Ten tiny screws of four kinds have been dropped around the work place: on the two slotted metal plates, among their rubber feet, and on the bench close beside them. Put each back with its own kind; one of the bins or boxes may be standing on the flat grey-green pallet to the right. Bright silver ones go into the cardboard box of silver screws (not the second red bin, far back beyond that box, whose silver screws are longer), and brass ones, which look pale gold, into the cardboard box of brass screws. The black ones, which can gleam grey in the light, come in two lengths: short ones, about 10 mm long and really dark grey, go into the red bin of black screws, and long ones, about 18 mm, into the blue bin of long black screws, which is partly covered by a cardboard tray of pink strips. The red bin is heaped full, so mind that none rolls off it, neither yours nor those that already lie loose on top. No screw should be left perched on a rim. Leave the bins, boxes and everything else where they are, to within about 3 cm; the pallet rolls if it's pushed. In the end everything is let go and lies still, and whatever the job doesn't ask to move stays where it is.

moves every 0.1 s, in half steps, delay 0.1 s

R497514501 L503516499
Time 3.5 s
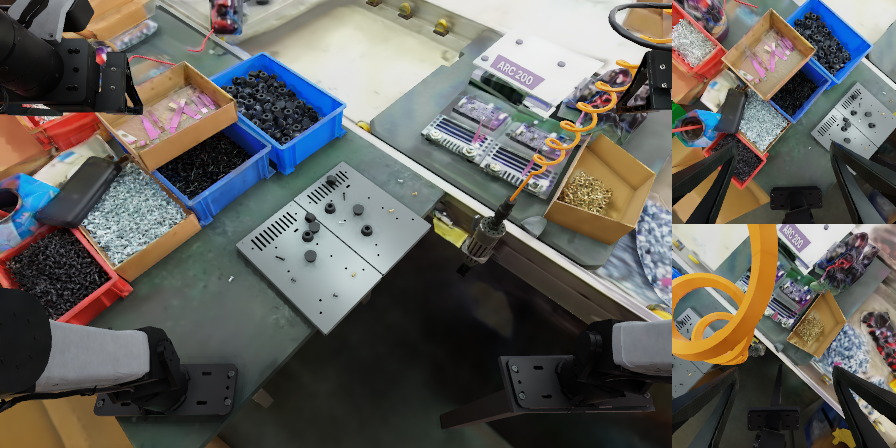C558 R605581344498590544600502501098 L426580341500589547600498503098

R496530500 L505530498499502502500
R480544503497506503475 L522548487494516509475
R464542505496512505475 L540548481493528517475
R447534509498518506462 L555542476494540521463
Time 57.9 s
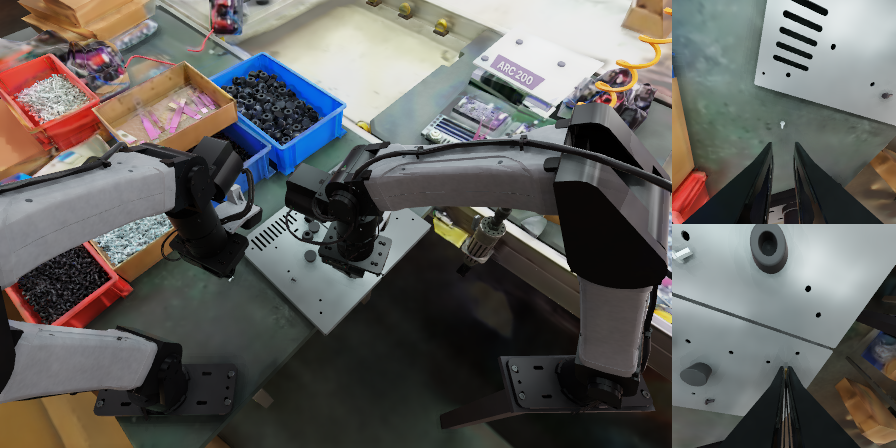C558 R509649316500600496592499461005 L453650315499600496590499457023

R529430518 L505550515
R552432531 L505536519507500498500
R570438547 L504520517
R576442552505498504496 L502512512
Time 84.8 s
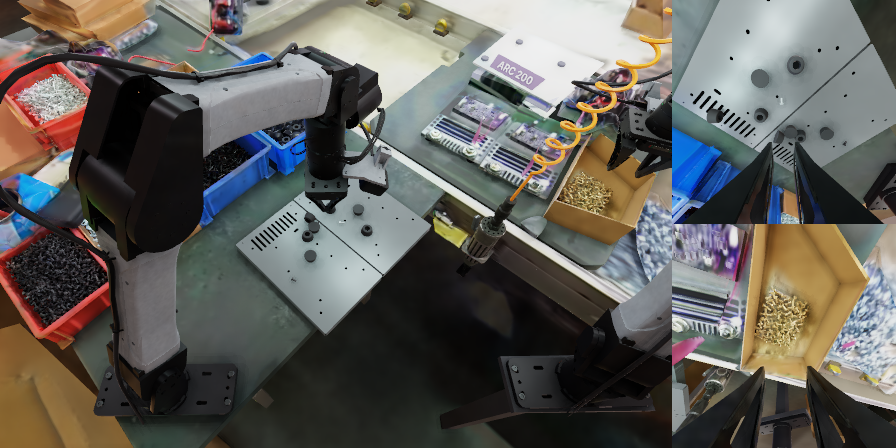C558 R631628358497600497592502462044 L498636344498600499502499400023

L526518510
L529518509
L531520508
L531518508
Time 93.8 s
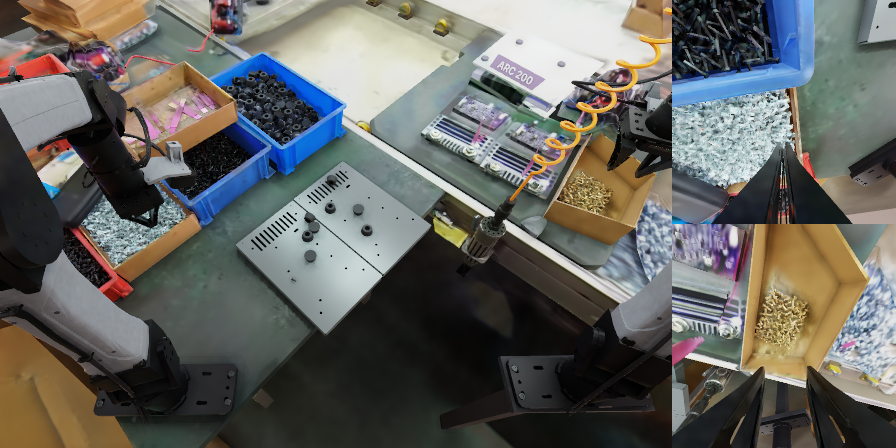C558 R631628358497600497592502462044 L419640336500600493566494425004

L480508533512496503496
L483504532512498503496
L486500531512498503496
L488496530512500503514
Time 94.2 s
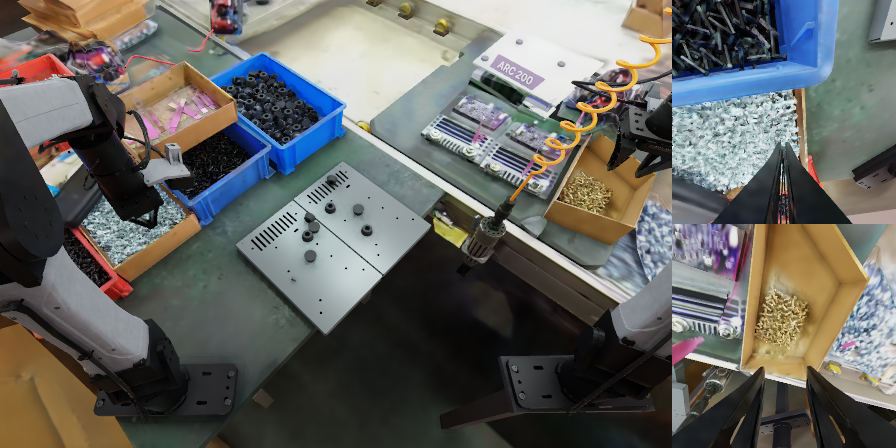C558 R631628358497600497592502462044 L418641336500600493567495426004

L488496530512500503512
L489496528512500503509
L489496528512498503500
L490496524510498502500
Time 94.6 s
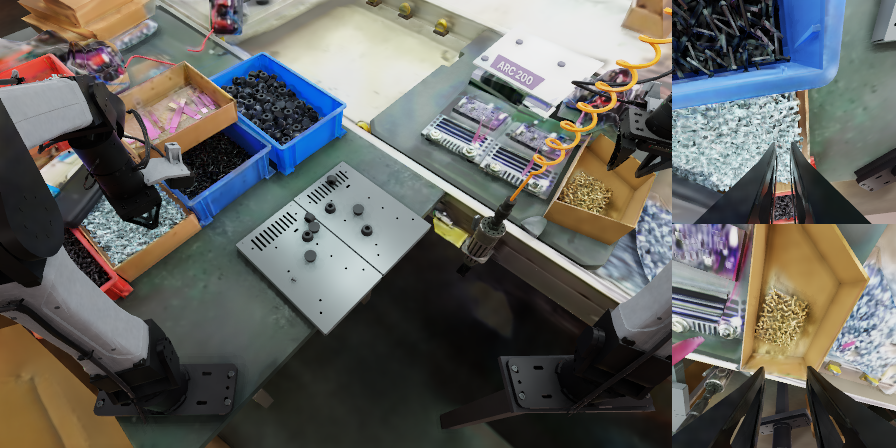C558 R631628358497600497592502462044 L418641338500600495567497426016

L494496519506500500500
L497494514
L497494512
L498492510
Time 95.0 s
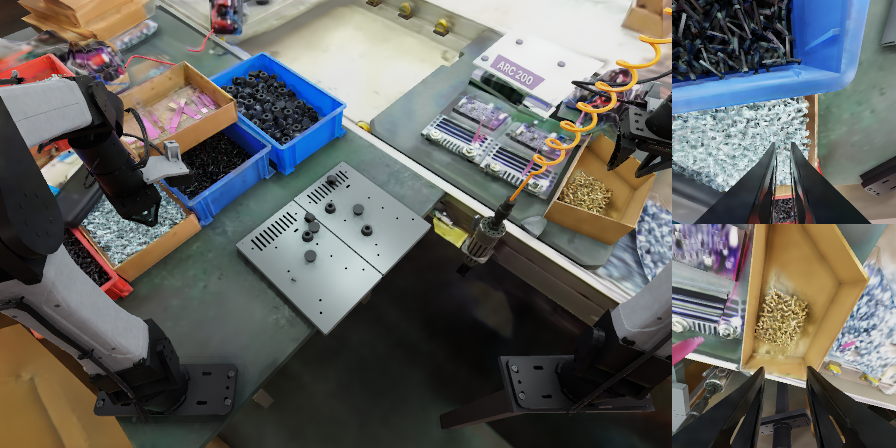C558 R631628358497600497592502462044 L417641339499600497567498426016

L500494506
hold
hold
hold
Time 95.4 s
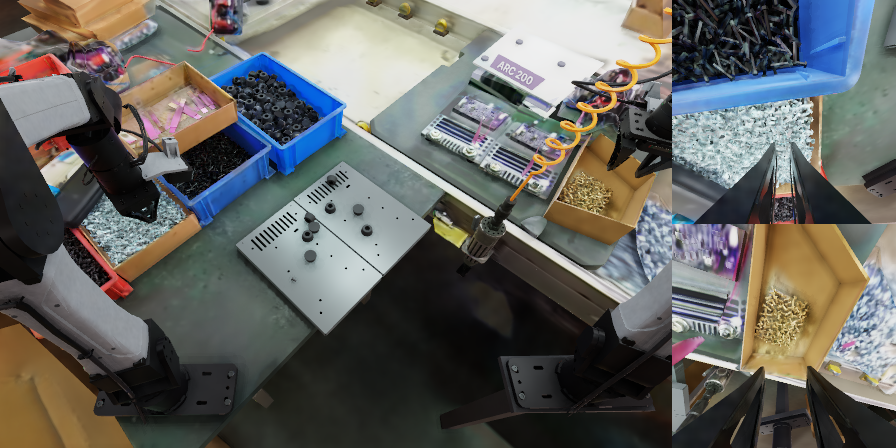C558 R631628358497600497592502462044 L417641340499600498567499426016

hold
L510486496
L516474491501502498500
L540466481500518500508
L560460472500532500508
L580464465502544501500
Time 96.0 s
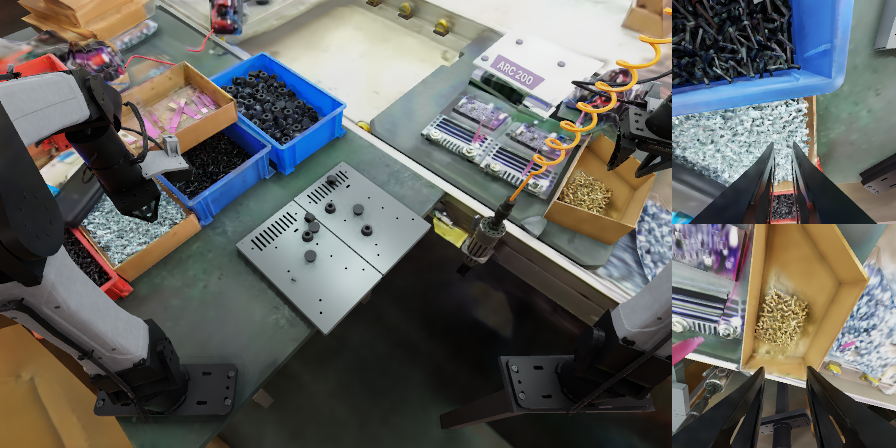C558 R631628358497600497592502462044 L420638340499600498562499422023

L587478455500548500500
L586498446496548500500
L586506446494548500500
L583506449496546500500
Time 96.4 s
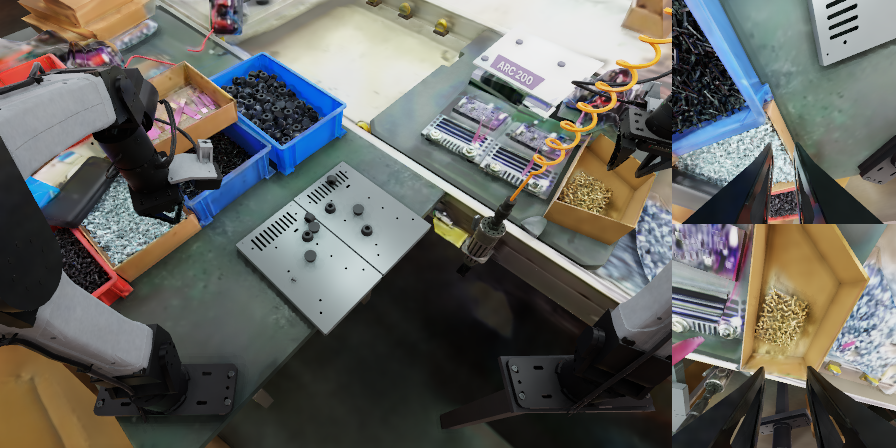C558 R631628358497600497592502462044 L434635335499600500540500408023

L581506453497546501500
L579506452498546499500
L579506454498546499500
L576508455499546502500
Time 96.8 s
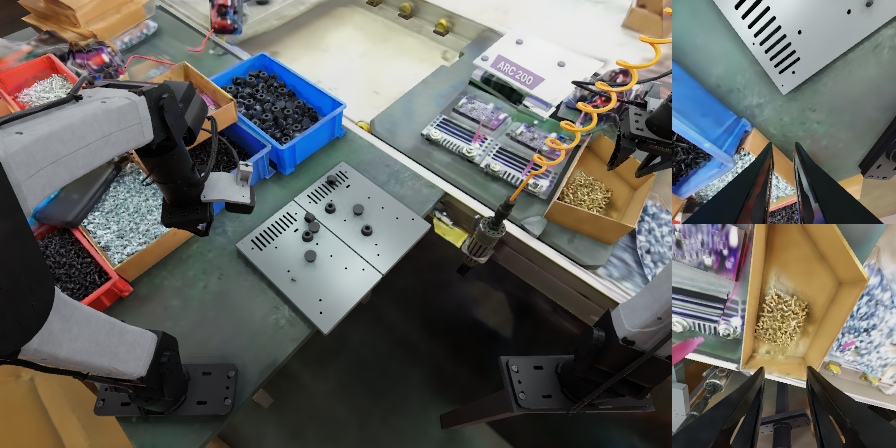C558 R631628358497600497592502462044 L448636330499600499515499401023

L578508456500546500500
L578508456500544500500
L575508459502544501500
L576508461502544501500
